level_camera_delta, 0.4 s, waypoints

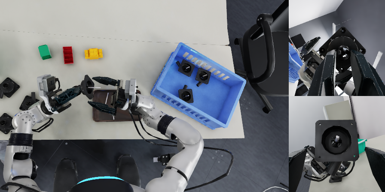R -19 675 156, -94 -30 18, 10 26 96, 74. L -61 674 160, 75 -55 36, -36 -81 -47, 17. Camera 860, 18 96 21, 98 -18 0

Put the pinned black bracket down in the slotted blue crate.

R497498503501500501501 L500500500500500500483
